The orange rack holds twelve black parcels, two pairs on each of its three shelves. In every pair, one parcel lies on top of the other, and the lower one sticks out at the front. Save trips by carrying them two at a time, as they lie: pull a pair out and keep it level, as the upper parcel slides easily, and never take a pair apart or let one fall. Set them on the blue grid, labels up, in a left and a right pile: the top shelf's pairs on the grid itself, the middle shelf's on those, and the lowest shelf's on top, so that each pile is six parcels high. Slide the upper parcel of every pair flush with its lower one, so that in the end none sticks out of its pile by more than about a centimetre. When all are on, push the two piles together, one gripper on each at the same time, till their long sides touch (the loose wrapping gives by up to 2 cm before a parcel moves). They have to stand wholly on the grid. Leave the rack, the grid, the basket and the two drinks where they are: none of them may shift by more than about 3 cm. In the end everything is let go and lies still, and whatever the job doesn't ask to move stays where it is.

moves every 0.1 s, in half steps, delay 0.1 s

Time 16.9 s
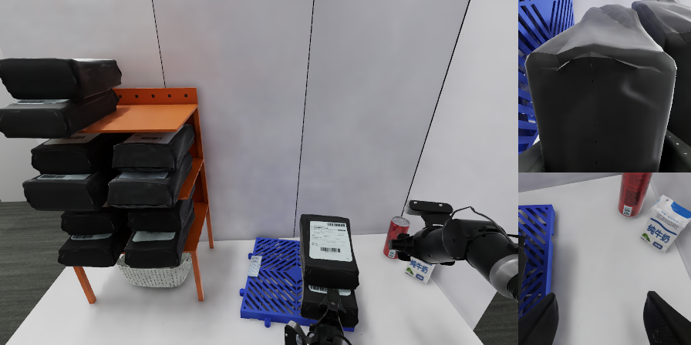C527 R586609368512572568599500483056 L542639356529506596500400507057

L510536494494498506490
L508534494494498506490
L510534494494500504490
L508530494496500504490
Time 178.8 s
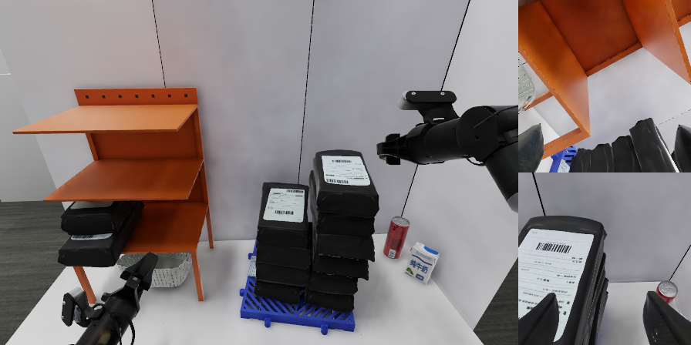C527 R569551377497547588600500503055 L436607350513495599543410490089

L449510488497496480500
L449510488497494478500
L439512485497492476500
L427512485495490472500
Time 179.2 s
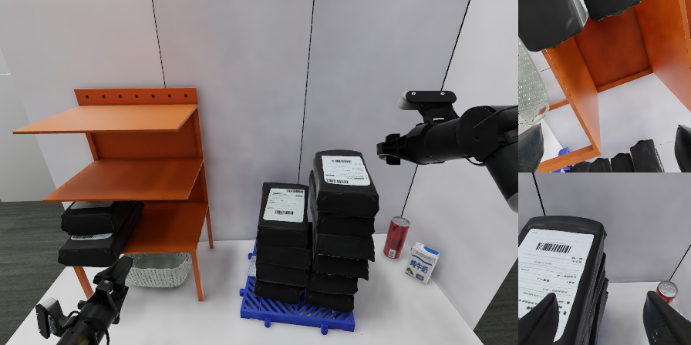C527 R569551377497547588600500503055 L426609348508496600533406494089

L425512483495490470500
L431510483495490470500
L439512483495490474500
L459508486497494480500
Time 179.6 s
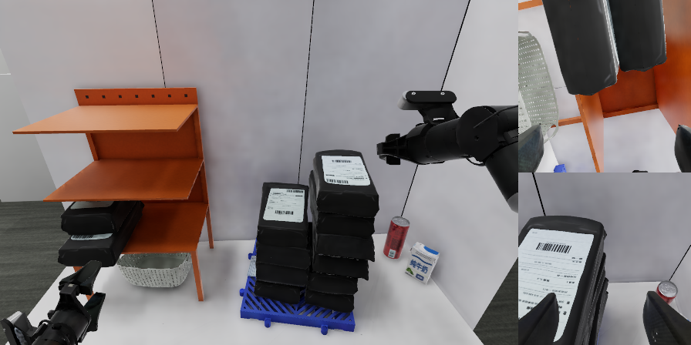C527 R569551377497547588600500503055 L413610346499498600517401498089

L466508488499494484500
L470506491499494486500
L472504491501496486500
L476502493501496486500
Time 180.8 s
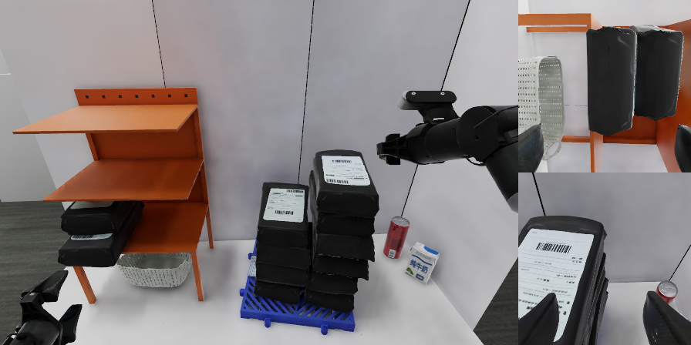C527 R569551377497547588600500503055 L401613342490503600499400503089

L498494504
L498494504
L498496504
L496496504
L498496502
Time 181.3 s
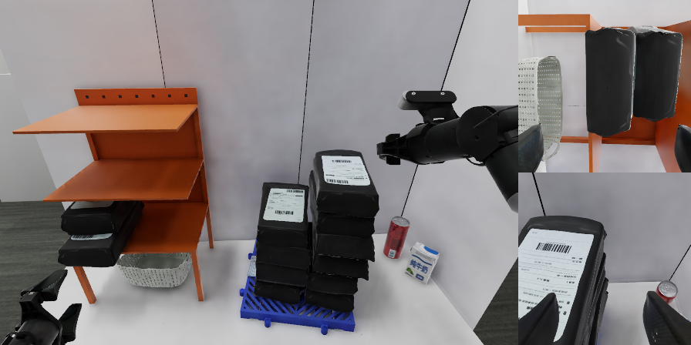C527 R569551377497547588600500503055 L401613342490503600499400503089

hold
hold
hold
hold
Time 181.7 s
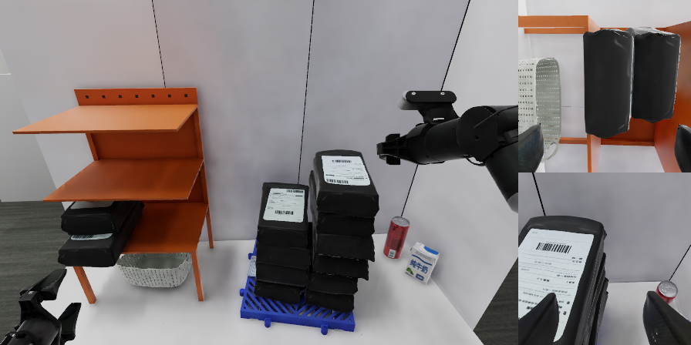C527 R569551377497547588600500503055 L400613343490502599499400502089

hold
L495498522500504500500
L488496545500506500500
L485494567502508500500
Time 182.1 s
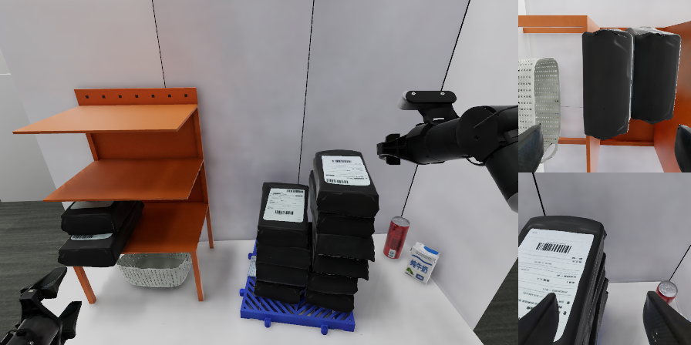C527 R569551377497547588600500503055 L399612346492503600498400503089

L486496579502508500500
L491496556502506502500
L493500556502506502500
L497504560500506502500
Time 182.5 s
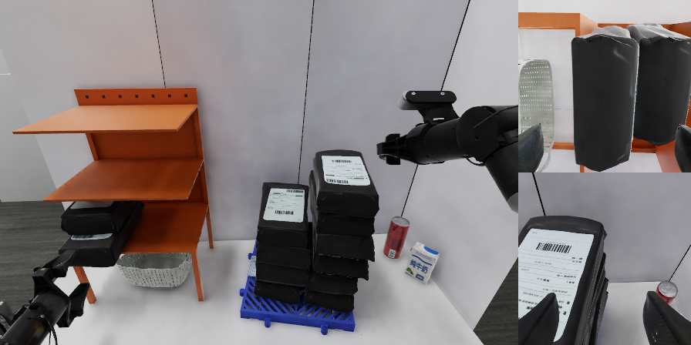C527 R569551377497547588600500503055 L397612357496502600498400502089

L498504550
L498500544
L498504542
L498504534
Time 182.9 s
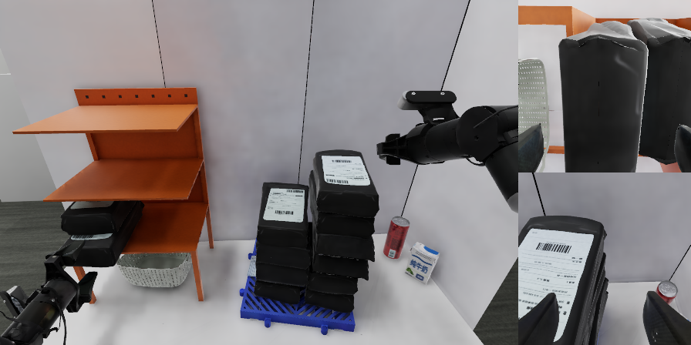C527 R569551377497547588600500503055 L397612364498501600498400501089

L497506526
L497506524
L497506518
L499504512
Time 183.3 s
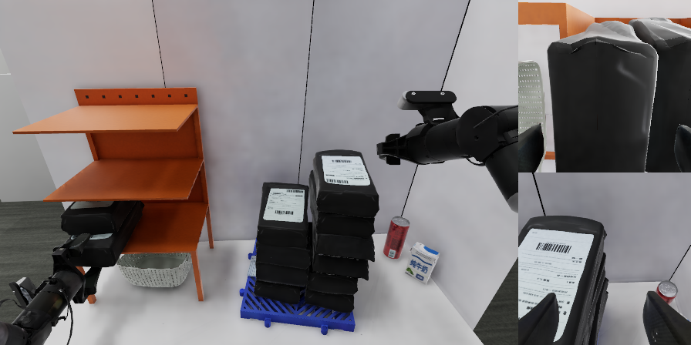C527 R569551377497547588600500503055 L397612370498501600498400501089

L500504506498500502491
L500504502498500502491
L498504500498500502495
L500504500
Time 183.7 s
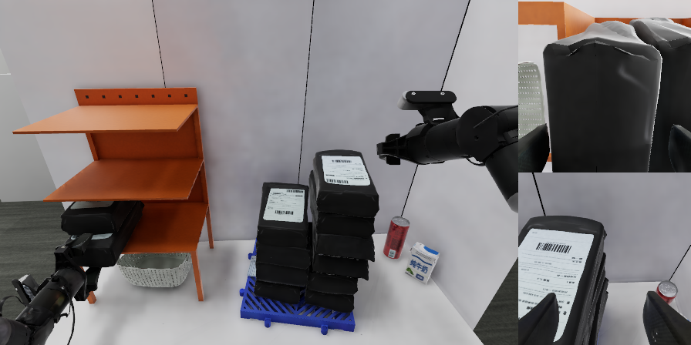C527 R569551377497547588600500503055 L397612370498501600498400501081

L498504500
L498504500
L500504500498500502460
L500502500498500502460
L500502500500500500460
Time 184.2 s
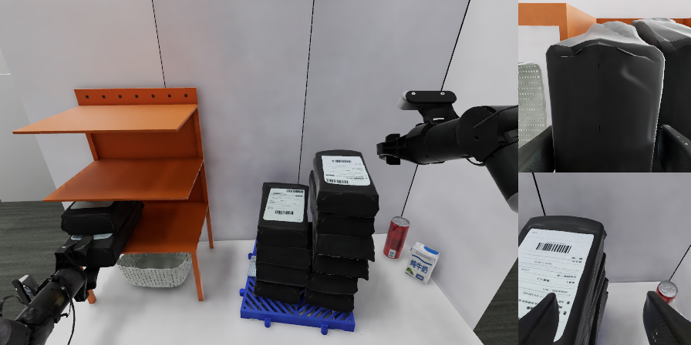C527 R569551377497547588600500503055 L397613370498502600498400502062

L500502498500500500460
L500502498500500500460
L500502498500500500460
L500490496
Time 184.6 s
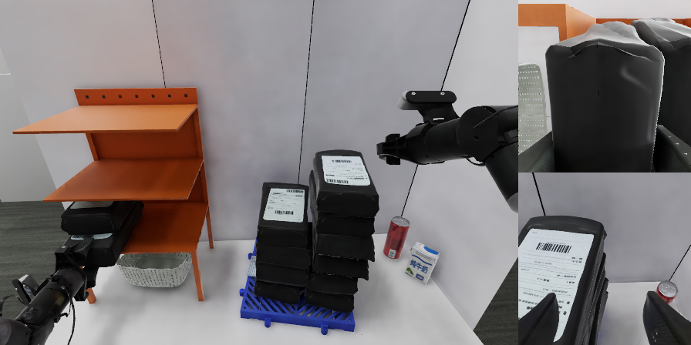C527 R569551377497547588600500503055 L397613371498502600498400502057

L500478494
L502472492
L502468492
L502472496
L500474498506500500490
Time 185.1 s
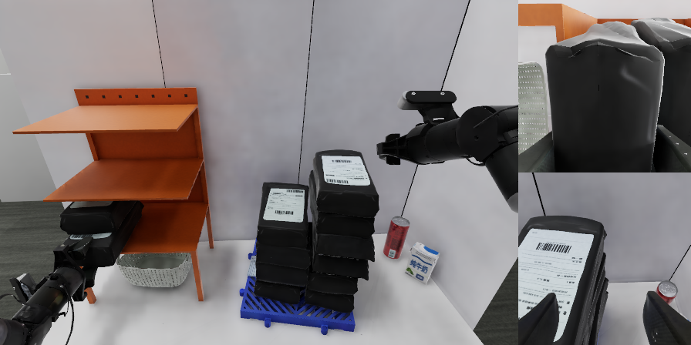C527 R569551377497547588600500503055 L397612370497505600498400505057

L500476500508502500490
L502476500508502500490
L502476500508502500490
L502476500508502500490
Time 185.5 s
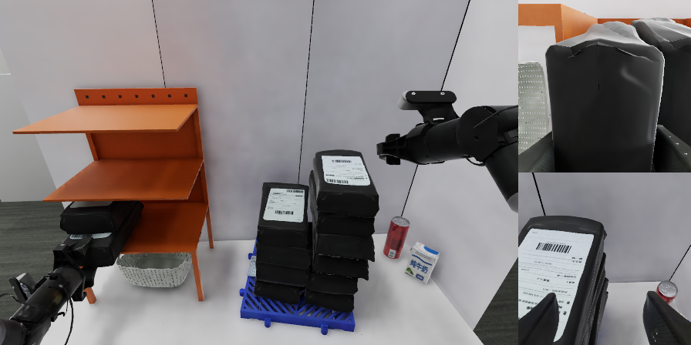C527 R568551377497547588600500503055 L397612370497505600498400505057

L502478500508500500490
L502478500508500500490
L502480500506500500490
L500482500506500500490
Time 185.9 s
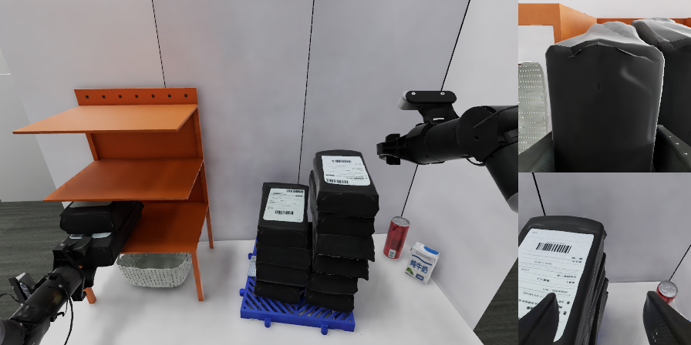C527 R568551377497547588600500503055 L397611369498505600498400505057

L500486500
L500490500
L500492500
L500494502
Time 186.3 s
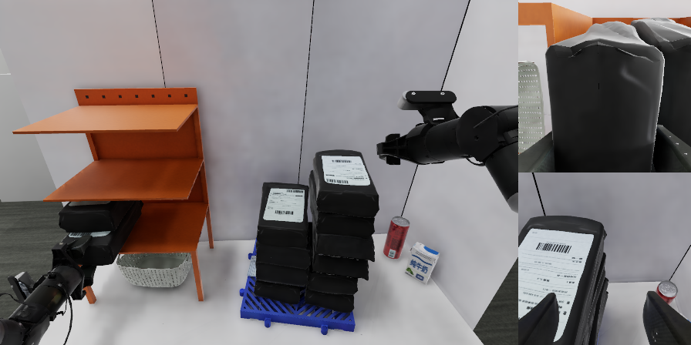C527 R568551377497547588600500503055 L397610369498503600498400503057

L500496502
hold
hold
hold
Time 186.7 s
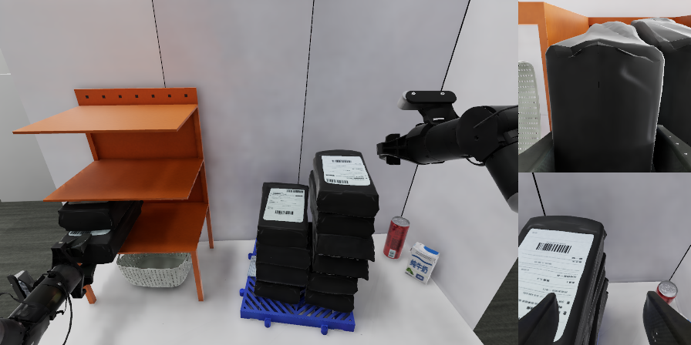C527 R568551377497547588600500503055 L397609369498502600499400502057

hold
L499502482
L500502464
L516502457
L536506458498504500490
L558506457496508500490
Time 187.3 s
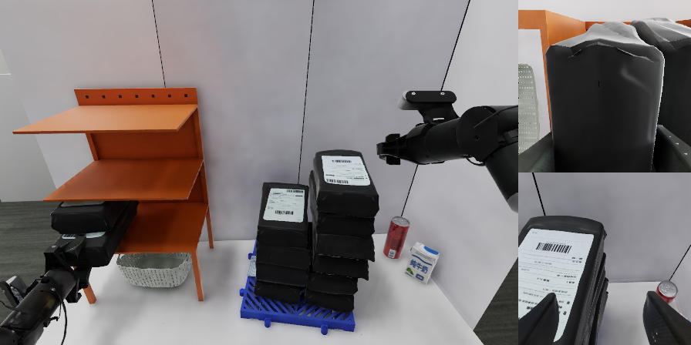C527 R568551377497547588600500503055 L397608365497501600498400501057

L572506453496508502490
L556508464494506502490
L554512460494506502490
L558514455492506500490
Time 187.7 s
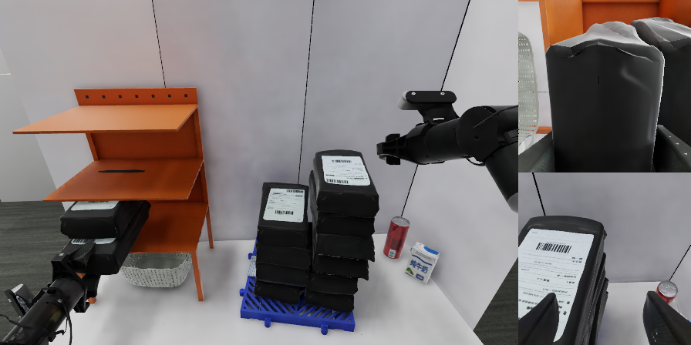C527 R568551377497547588600500503055 L407606359501500600499400500057

L556514457492506500490
L558514455492510502490
L560516451494512502490
L556516455494510502490
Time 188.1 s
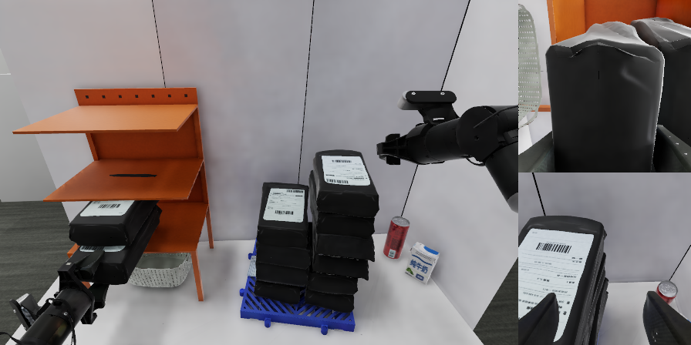C527 R568551377497547588600500503055 L416606352506501600498400501057

L558516453494514502490
L560516449494516502490
L554516454494516502490
L558518453494518504490
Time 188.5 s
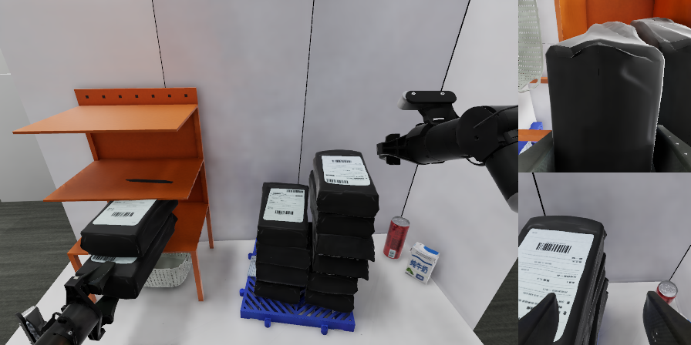C527 R568551377497547588600500503055 L428606343515501599498400501057

L560518449494520504490
L550518456494518504490
L550518456496520504490
L554518452496524504490
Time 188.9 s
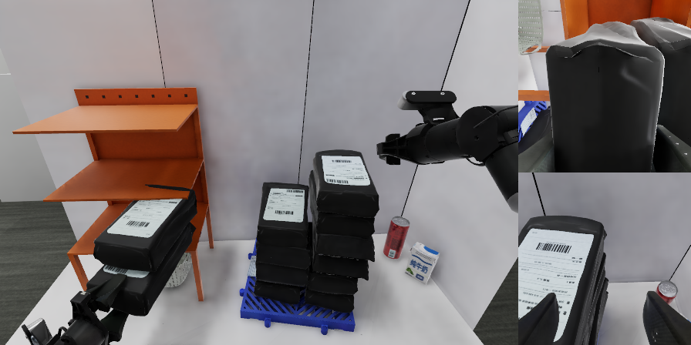C527 R568551377497547588600500503055 L435606336524501597499400501057

L558520451496528506490
L554520454494526506490
L548520462494524506490
L542520466494522506490
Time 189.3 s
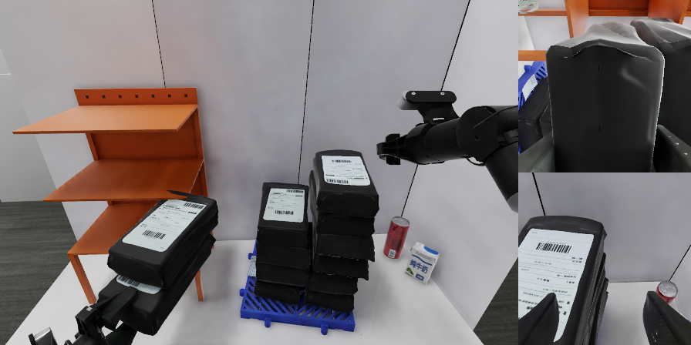C527 R568551377497547588600500503055 L445606328539501592499400501057

L537518470494520506490
L537516472496520506490
L537512474496518506490
L535508478496518506490
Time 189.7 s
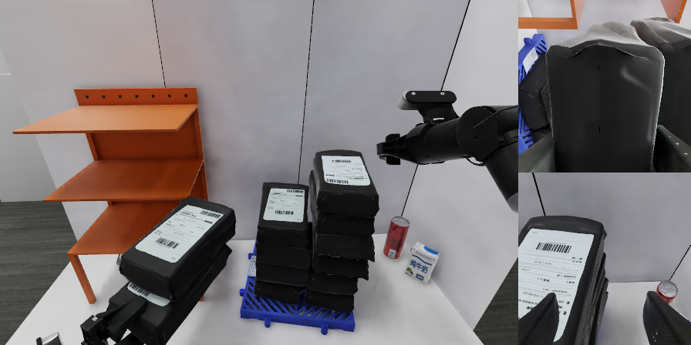C527 R568551377497547588600500503055 L450606324548501588499400502057

L535498482498514508490
L533486485500514506490
L532470491502510506490
L528460497502508504490
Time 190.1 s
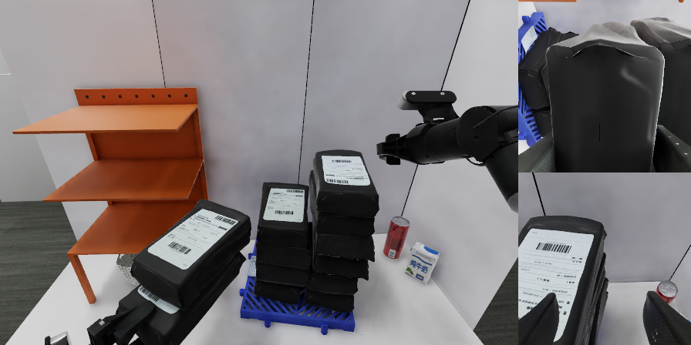C527 R568551377497547588600500503055 L455604322555502583500400503057

L528452501502506504490
L526450505502506502490
L528444509502504504490
L527440513502504506490
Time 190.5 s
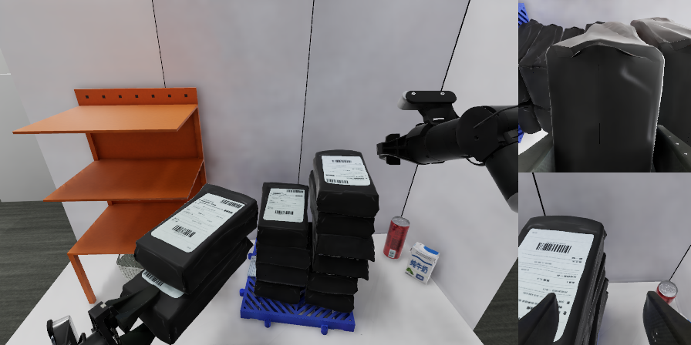C527 R568551377497547588600500503055 L458595323556499583497400501057

L533434524502502506490
L539436532500500508490
L552438546498496510490
L561442559498494510490
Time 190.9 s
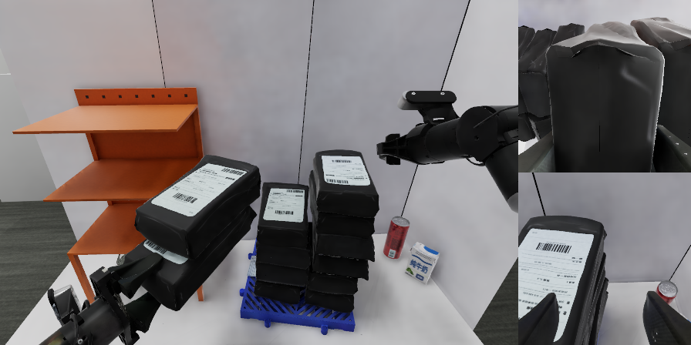C527 R568551377497547588600500503055 L462579328553496584495400499057

L565460567496490510490
L567474567498488510490
L565486559498490510490
L569500559498490510490
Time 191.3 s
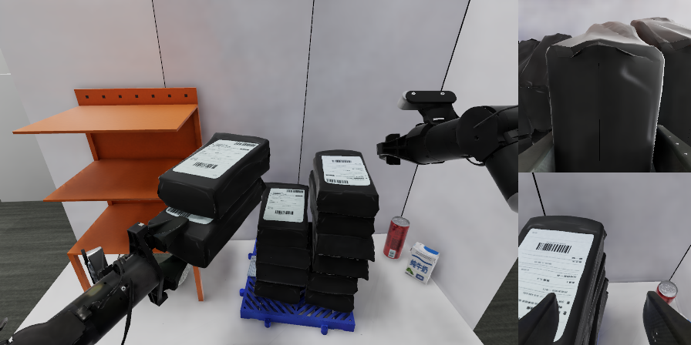C527 R568551377497547588600500503055 L470573339546499589496400501057

L573502557500488510490
L577504560502488508490
L558506539502494508490
L560510539502494508490
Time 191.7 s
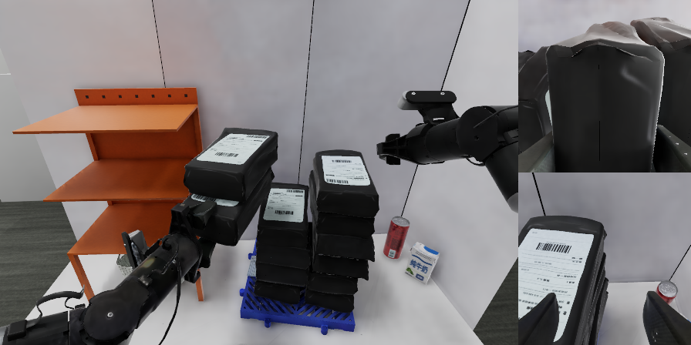C527 R568551377497547588600500503055 L480572351535501594498400502057

L568512543502494506490
L576512547504492506490
L582520548504492506490
L586522546504492506490
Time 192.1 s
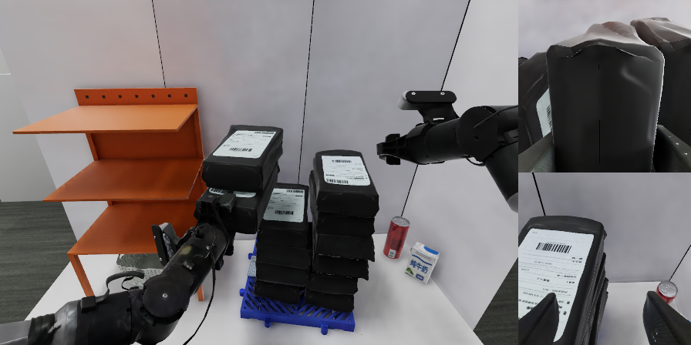C527 R568551377497547588600500503055 L488574359527501596498400501057

L574522537502494506490
L573526531502496506490
L571526527502498508490
L569524525502498508490
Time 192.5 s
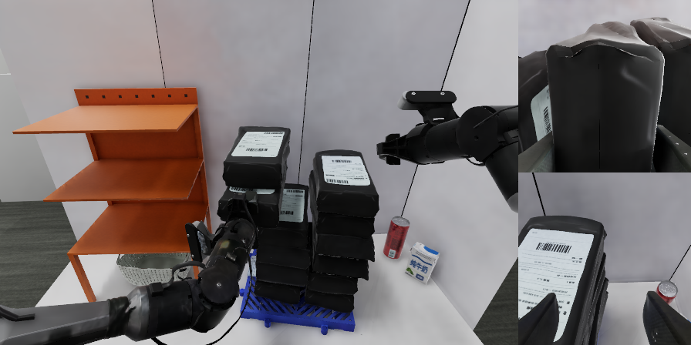C527 R568551377497547588600500503055 L496577365520501598497400501057

L563524519502502508490
L550518510502504508490
L544516506502506506490
L542512504502506506490
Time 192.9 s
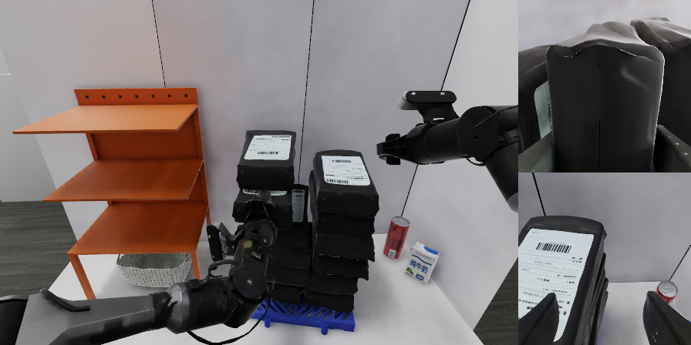C527 R568551377497547588600500503055 L503580370515501599498400502057

L542512504502508506490
L540514504502508506490
L540514502502508508490
L540512502502508508490
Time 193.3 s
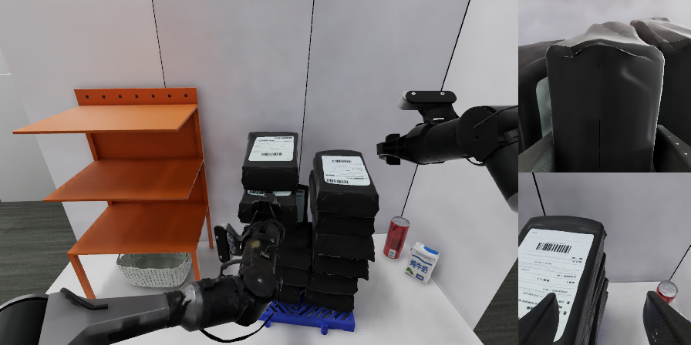C527 R568551377497547588600500503055 L505582371514502599497400502057

L540512502500510506490
L536510500502510506490
L532508497502510506490
L528506495502510508490
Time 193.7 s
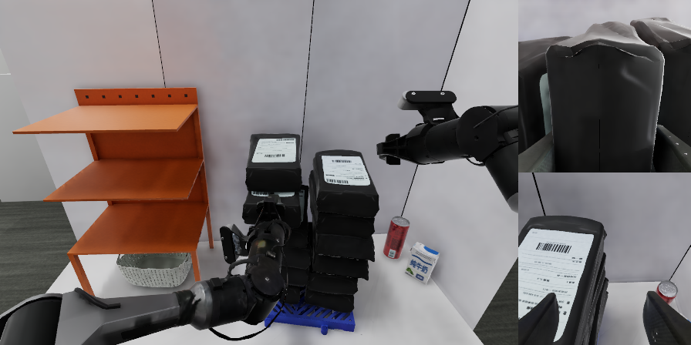C527 R568551377497547588600500503055 L507583372514503599497400503057

L526504495502510508490
L526504495504510508490
L526504493504510508490
L524502495502510506490
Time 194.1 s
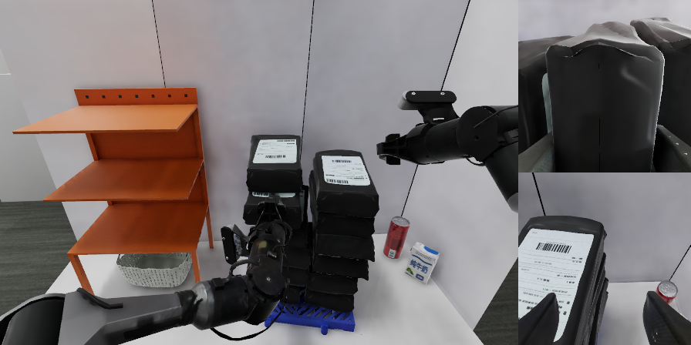C527 R568551377497547588600500503055 L508584372514503599497400503057

L520500495502508504490
L512500497502506504490
L506498500
L500498500
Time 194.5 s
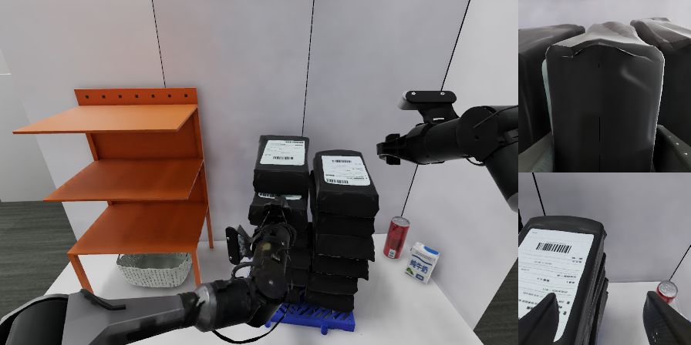C527 R568551377497547588600500503055 L510584371518502598500400503057

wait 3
L498508502
L498516502
L498522500500502498490
L496530502
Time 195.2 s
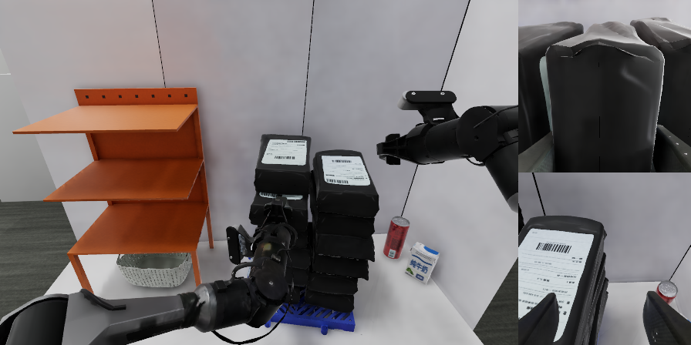C527 R568551377497547588600500503055 L511584371519502598500400502057

L496530502
L496528504
L494528504500498502529
L492528506500498504529
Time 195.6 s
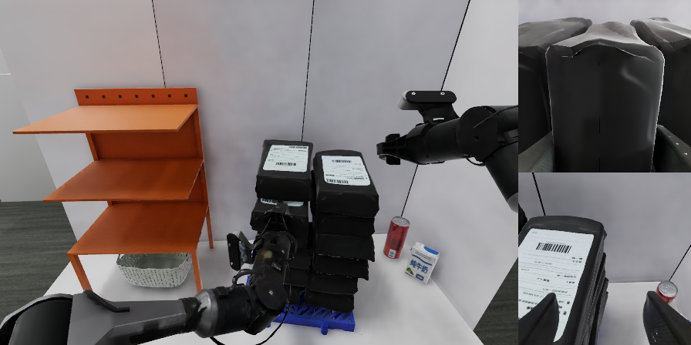C527 R568551377497547588600500503055 L511588371520502598500400502059

L490522506500496502538
L492526506496496502519
L492530506494496502508
L492532506492498502500
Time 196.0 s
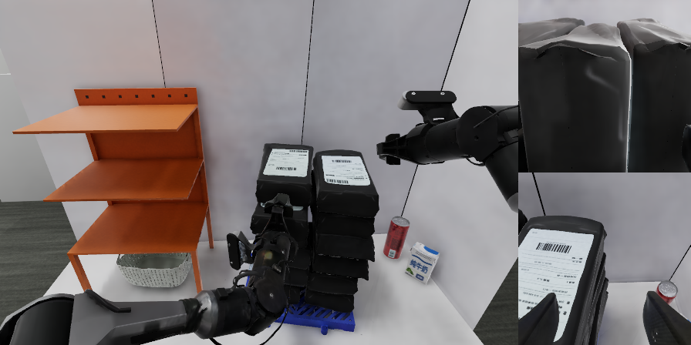C527 R568551377497547588600500503055 L511587371520499598500400499099

L492532506492498502500
L494532506492498502500
L496528494494498502500
L497524484
